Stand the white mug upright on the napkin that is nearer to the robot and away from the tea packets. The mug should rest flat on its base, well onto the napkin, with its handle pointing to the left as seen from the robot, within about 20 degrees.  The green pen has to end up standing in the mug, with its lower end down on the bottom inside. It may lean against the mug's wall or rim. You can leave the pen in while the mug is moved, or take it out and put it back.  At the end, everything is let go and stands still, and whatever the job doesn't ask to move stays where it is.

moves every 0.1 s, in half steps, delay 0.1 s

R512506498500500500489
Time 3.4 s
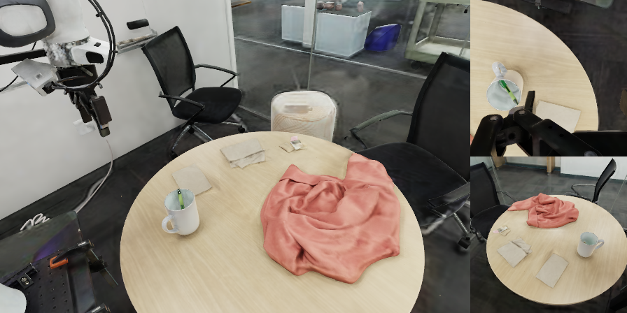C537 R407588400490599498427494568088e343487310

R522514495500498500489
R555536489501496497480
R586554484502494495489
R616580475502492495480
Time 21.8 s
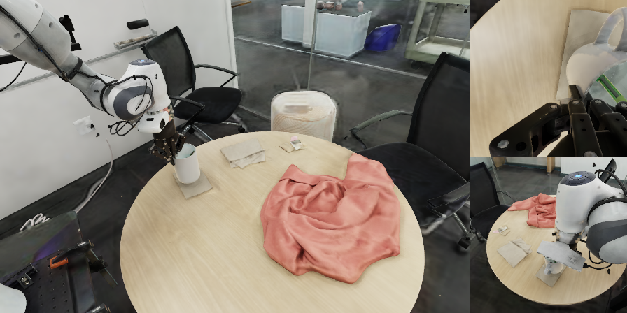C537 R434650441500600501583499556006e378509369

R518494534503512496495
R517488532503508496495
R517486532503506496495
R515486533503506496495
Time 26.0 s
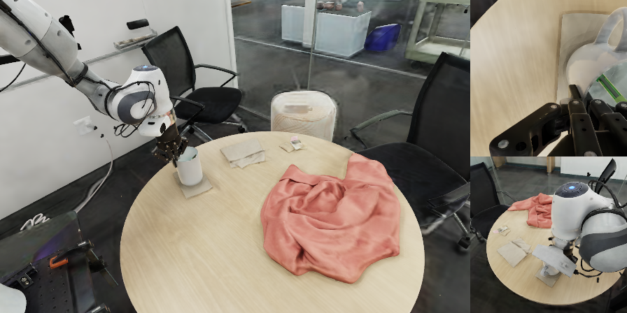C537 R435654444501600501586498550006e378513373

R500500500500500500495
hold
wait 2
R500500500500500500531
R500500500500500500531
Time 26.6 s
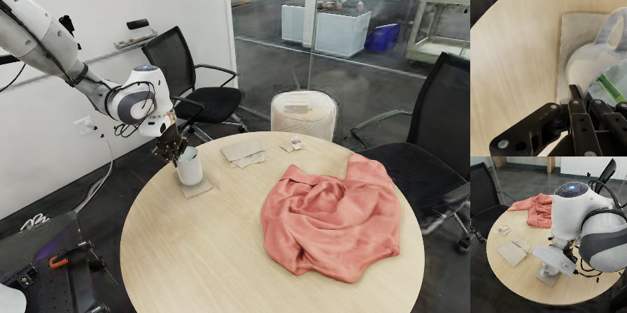C537 R435654444501600502586498550007e378513373

R499500498500500500529
R498504496498500501520
R497508495498500501510
R499506494
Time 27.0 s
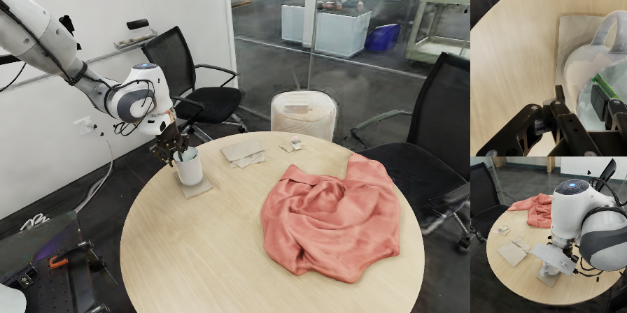C537 R435653444501600502586498550037e378512372

R500490496
R500476496
R500438496
R500404496
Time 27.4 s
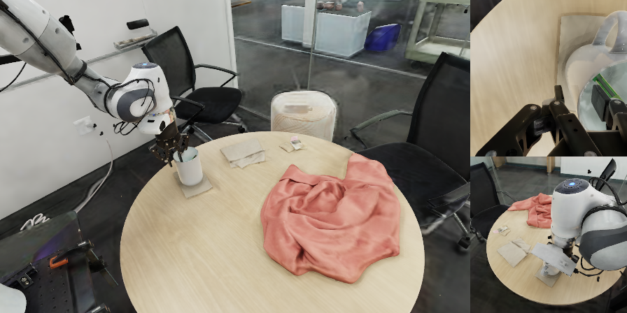C537 R435651444500600502587499550036e377510371

R500380496
R499370494
R498392492499500498540
R499418489498500496540
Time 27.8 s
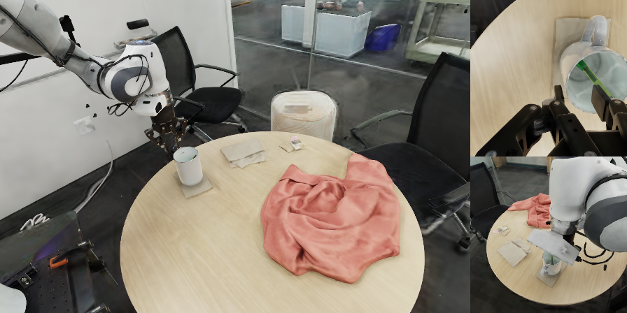C537 R435633445500600503586499551038e375504364

R498456488496500497540
R498486488496502497540
R499502489496502497531
R502508490495500496522
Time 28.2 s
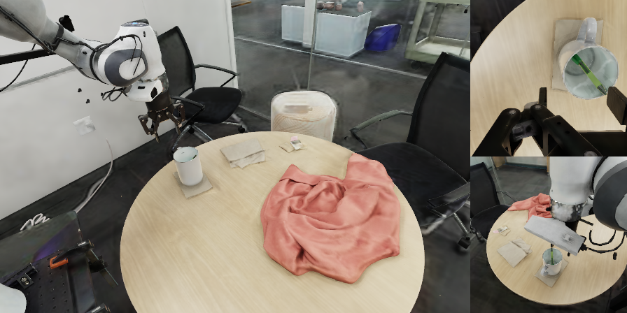C537 R435626445499600503586499550075e373501360

R503506492495500496513
R503506492
R502506495
R503504496
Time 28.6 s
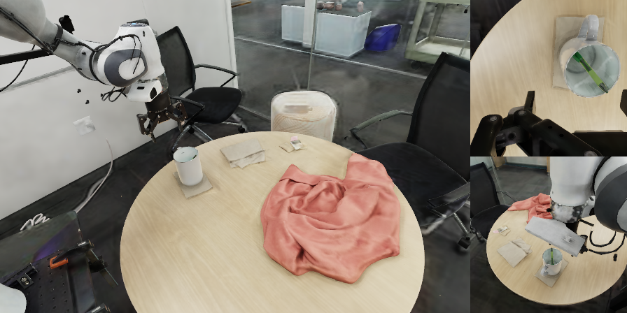C537 R435627444501600501586499550089e373501360

R502502499
hold
hold
hold
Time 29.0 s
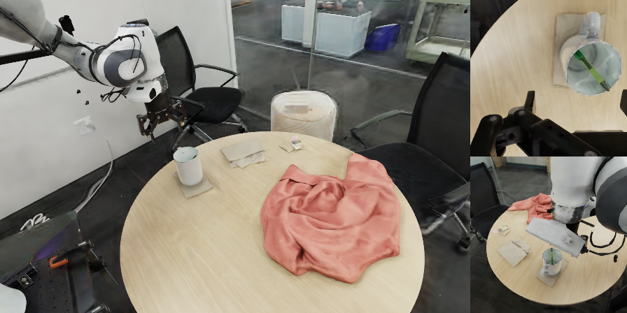C537 R435627444501600501586499550089e373501360

hold
hold
hold
hold
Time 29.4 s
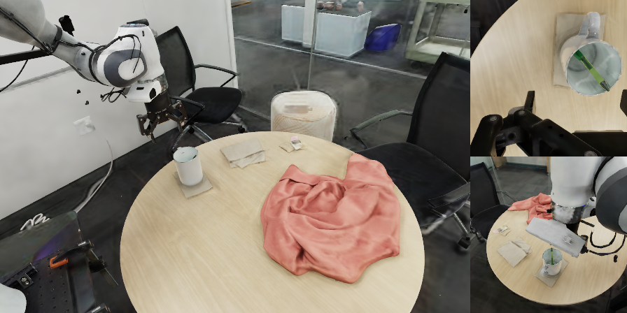C537 R435627444501600501586499550089e373501360

hold
hold
hold
hold
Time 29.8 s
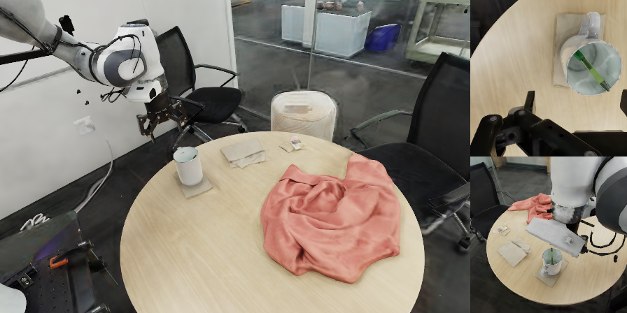C537 R435627444501600501586499550089e373501360

hold
hold
hold
hold
